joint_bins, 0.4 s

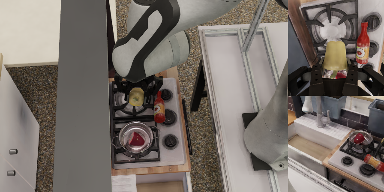R joints -18 7 -4 -154 42 156 -10, 369 -139 93, 11 24 -96, -99 14 -8, 40. Camera 385 378 1049, -3 -48 -88, -100 7 0

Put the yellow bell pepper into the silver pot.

117 120 125 130 160 81 127 1
